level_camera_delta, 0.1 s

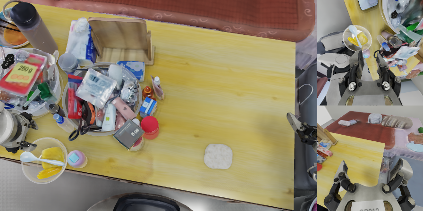R 388 653 220, -10 29 95, 99 -1 10, 126. L -338 711 167, -2 99 13, 30 -11 95, 37. Camera 890, 0 94 33, 100 0 0

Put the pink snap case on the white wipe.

L554496530499516503499
